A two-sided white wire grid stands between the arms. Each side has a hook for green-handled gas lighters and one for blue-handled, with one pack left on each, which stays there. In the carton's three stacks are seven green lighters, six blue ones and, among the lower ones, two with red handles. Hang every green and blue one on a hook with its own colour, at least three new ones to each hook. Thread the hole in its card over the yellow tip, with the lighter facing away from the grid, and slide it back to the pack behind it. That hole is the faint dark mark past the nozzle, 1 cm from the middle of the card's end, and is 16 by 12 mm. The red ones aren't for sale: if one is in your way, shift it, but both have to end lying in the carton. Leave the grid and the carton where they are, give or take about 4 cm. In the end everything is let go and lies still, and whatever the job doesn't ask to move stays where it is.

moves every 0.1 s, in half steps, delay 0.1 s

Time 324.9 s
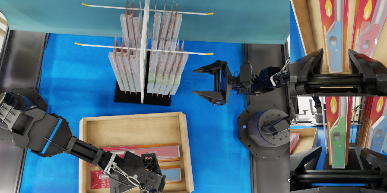C574 R541691320400499508508500600069 L501715240497600502496498600050

L512466495496500493500
L509472495498500494500
L506482498
L502492499
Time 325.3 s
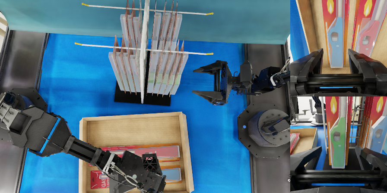C574 R541691320400499508508500600069 L502711239500600500496500600050

hold
hold
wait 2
L501524502
L502546506
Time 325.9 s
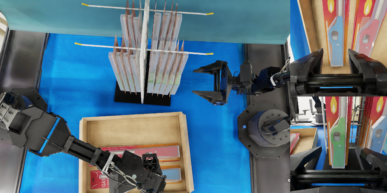C574 R541691320400499508508500600069 L502710239500600500496500600050

L498564504
L494574505
L492572506
L490572506502500506500
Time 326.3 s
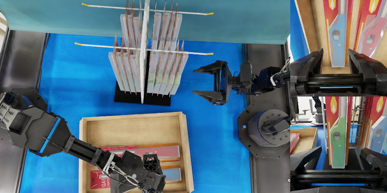C574 R541691320400499508508500600069 L504715239504600498496502600050

L489568509504500507500
L488564507504500507500
L486560509504500507500
L486556509504500507500
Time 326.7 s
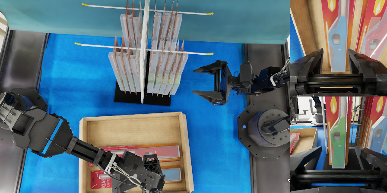C574 R541691320400499508508500600069 L504721239504600498496502600050

L488556510504500507500
L488556507504500507500
L486556509505500509500
L486550509505500509500
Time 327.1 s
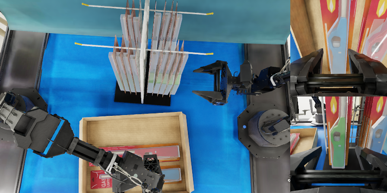C574 R541691320400499508508500600069 L504723239505600498497502600050

L486542509504500507500
L488536507504500507500
L487538506504500507500
L485536507504500507500
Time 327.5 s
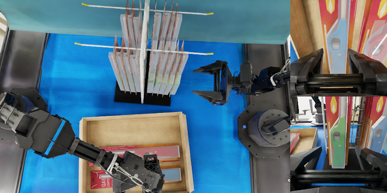C574 R541691320400499508508500600069 L504725239504600499497502600050

L486536509504500507500
L490526506502500506500
L494516502
L497508503
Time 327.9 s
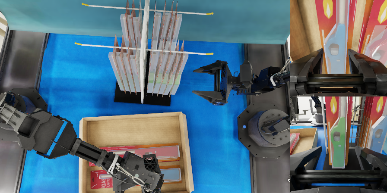C574 R541691320400499508508500600069 L503728239502600500497500600050

L497504503
hold
hold
hold
L500502500500500500460
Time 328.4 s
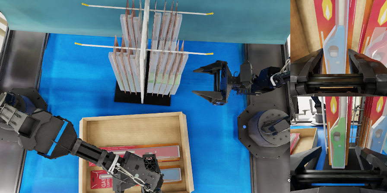C574 R541691320400499508508500600069 L502729240501600500497500600050

L500500500500500500460
L500500500500500500464
L500500500500500500465
L500500500500500500465
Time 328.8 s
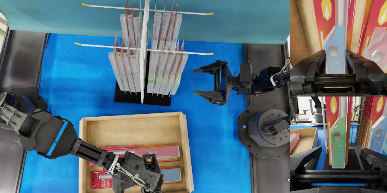C574 R541691320400499508508500600069 L502729240501600500497500600036

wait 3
L500472500
L500440500
L502404499
L512370495498500494490
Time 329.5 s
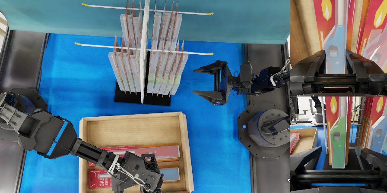C574 R541691320400499508508500600069 L500727240497600502497498600036

L502364509491488495490
L491374523485478497490
L479400541480466501490
L468422553478462505490
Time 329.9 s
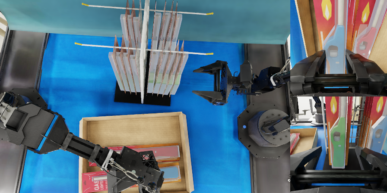C574 R541691320400499508508500600069 L499710242496600497489503599036

L462438558478460505490
L457442554478460505490
L453446553477460504490
L451448554478462502490
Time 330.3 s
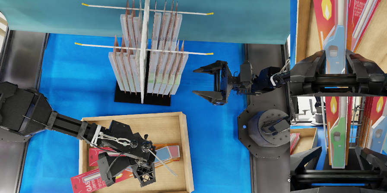C574 R541691320400499508508500600069 L491702251492598484466513593036

L470460536484474500490
L468466537484472500490
L458468540482468500490
L467472535486474499490
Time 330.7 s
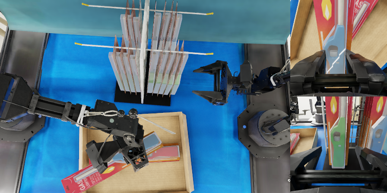C574 R541691320400499508508500600069 L483698258493596473450520584036

L467476541484472500490
L456482544481468503490
L466484537486474502490
L464488541486472502490
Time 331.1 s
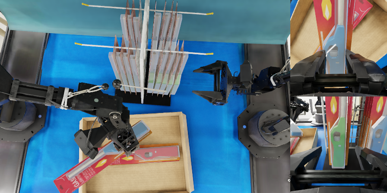C574 R541691320400499508508500600069 L476695265497593464437526573036

L454494541483468504490
L466494534484474503490
L467498538483472504490
L458504540480470507490
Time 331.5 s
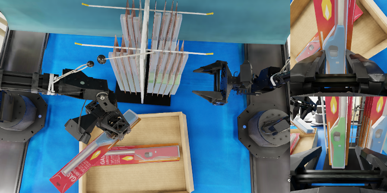C574 R541691320400499508508500600069 L469695272501589455424530557036

L453508547478464508490
L454510551475460508490
L459510547475460508490
L460510546475460508490
